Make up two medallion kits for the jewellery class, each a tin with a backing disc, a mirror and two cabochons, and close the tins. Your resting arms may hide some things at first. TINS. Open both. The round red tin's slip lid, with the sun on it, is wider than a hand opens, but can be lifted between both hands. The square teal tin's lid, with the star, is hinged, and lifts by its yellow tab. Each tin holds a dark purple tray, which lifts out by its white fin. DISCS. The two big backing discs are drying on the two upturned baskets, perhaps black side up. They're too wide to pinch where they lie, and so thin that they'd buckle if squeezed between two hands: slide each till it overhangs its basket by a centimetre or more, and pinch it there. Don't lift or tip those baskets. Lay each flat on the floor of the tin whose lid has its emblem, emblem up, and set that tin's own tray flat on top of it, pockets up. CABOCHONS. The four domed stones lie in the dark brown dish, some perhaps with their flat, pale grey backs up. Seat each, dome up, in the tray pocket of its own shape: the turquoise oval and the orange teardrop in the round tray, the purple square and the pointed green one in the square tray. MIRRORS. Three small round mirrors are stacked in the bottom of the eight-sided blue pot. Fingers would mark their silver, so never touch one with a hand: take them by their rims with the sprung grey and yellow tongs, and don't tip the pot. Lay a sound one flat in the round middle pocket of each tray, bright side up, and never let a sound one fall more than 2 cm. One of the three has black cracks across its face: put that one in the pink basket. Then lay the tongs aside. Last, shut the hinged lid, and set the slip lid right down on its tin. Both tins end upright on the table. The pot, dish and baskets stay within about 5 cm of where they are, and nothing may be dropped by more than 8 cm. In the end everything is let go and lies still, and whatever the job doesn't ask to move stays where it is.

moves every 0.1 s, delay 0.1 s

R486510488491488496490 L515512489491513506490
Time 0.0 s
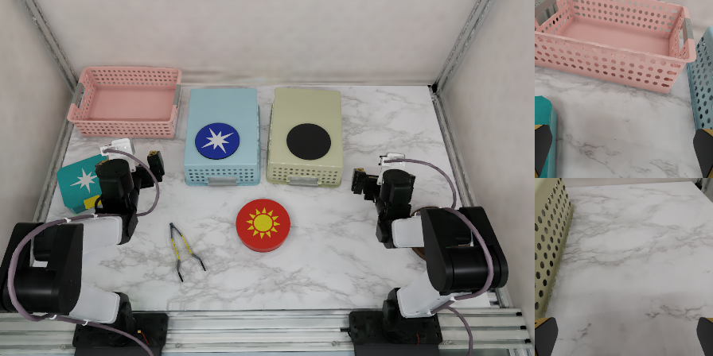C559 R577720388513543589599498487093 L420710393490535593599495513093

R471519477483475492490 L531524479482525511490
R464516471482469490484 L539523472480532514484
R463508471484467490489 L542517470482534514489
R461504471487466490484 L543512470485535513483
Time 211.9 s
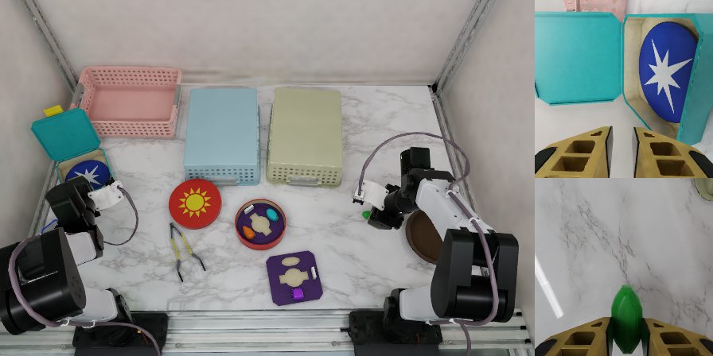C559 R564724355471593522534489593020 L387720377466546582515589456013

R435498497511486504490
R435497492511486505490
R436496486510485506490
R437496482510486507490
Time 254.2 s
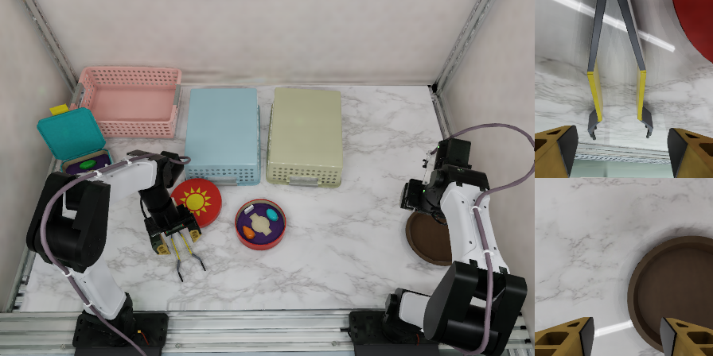C559 R593709359511594533596498473045 L453735338528590467589489544059

L499498497
L499498497
L499498497
L500497497
L501497499
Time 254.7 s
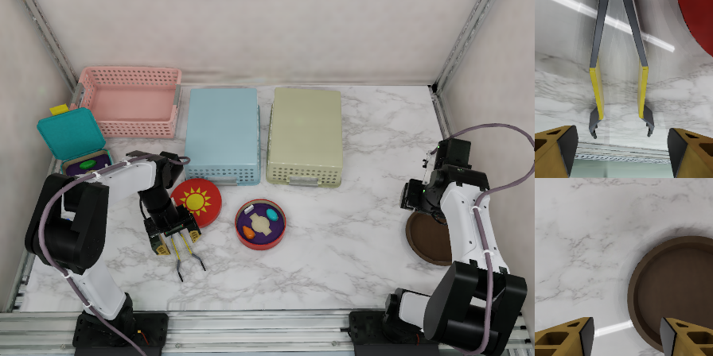C559 R593709359511594533596498473045 L453735337527590467589489544059

L501497500
L501498500
hold
hold
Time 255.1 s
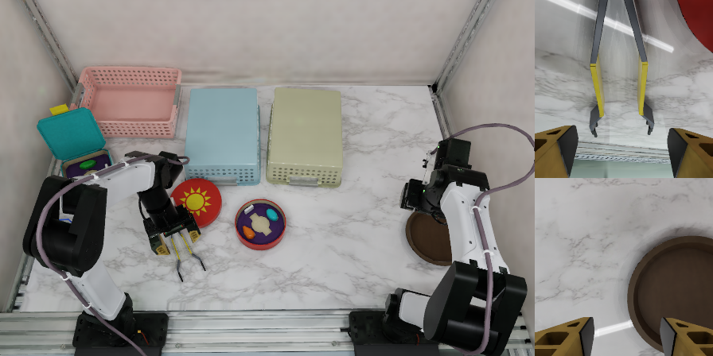C559 R593709359511594533596498473045 L453734337528591468589488543059

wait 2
L502498504501500500500
L503498509502500500500
L503501511500499500500
L503504513499499500500
L502513508494499502500
L500522500489499503500
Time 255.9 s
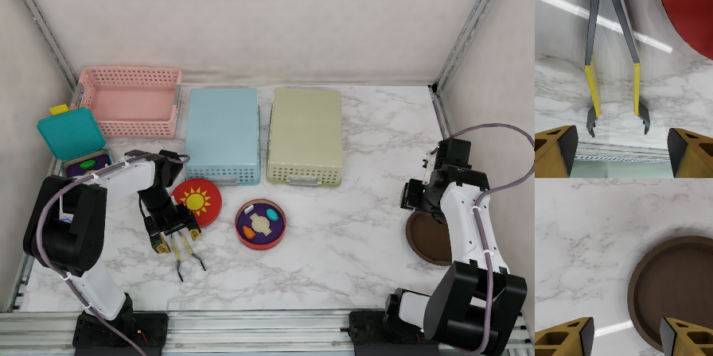C559 R593709359511594533596498473045 L454734339528591469589487543059

L499523495488499504500
L499519496490499503500
L500512500494500502500
L501508503496499501500
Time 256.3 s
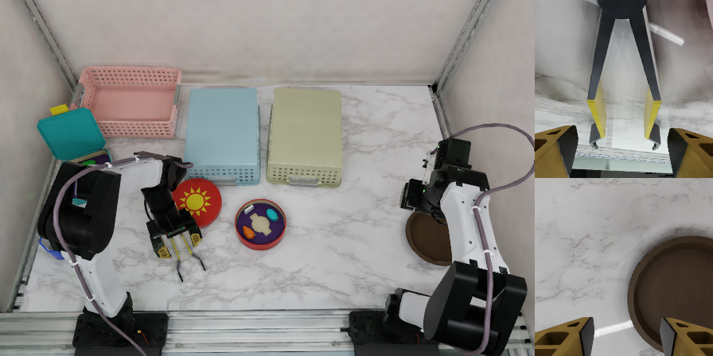C559 R593709359511594533596498473045 L453740336526588460590494544059

L501506503
L501506503497499501500
L501506503497500501500
L501506503497500501500
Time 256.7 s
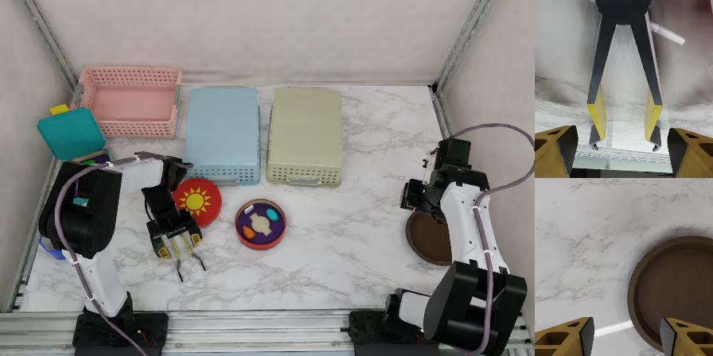C559 R593709359511594533596498473045 L453740336526588459590494544059

L501507502
L500507501
L500507501
L500499501502499500500
L500492501505499499500
L500485501509499498500
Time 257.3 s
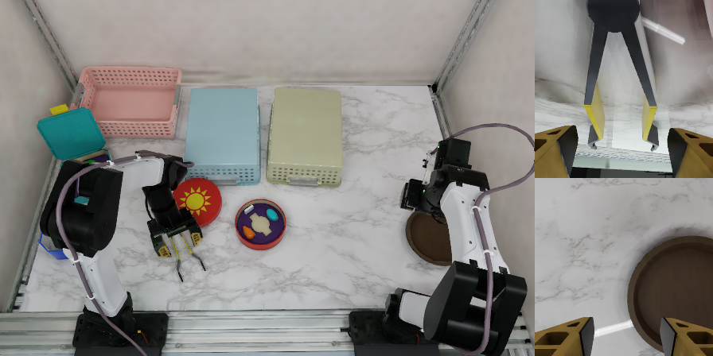C559 R593709359511594533596498473045 L453740337526588459590494544059

L500478500512499497500
L500482500510499498500
L500491500505499499500
hold
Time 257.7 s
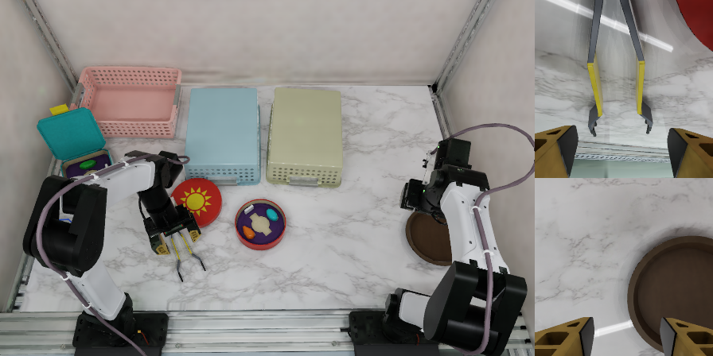C559 R593709359511594533596498473045 L454734338528591469589487543059

L499501498
L499501498
L499501498
L499501498
hold
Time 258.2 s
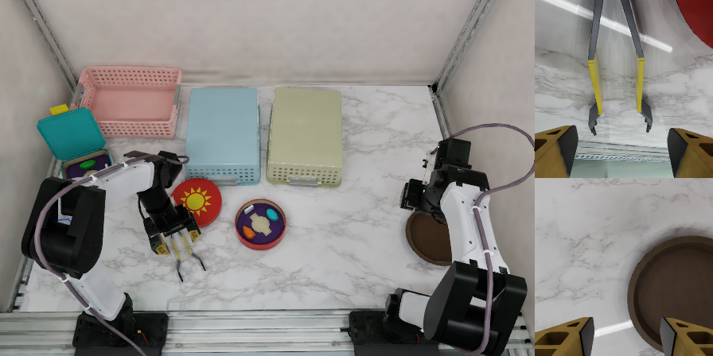C559 R593709359511594533596498473045 L453734337528591469589487543059

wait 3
L502499506501500500500
L503498512502500500500
L503501514501500500500
L503505516499499500500
L501515508494499502500
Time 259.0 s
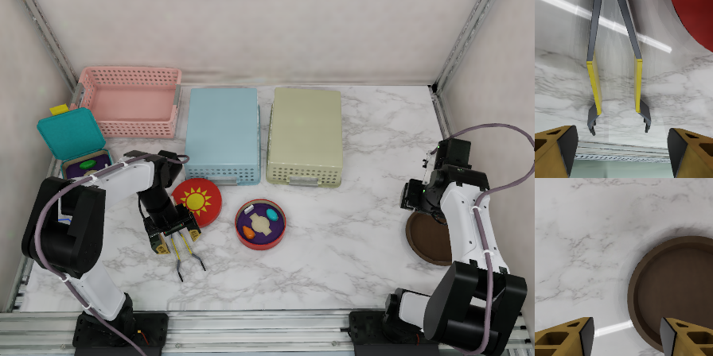C559 R593709359511594533596498473045 L454734338529591469589487543059

L499524499489500503500
L499522497489500503500
L499518498491500503500
L500510502495500501500
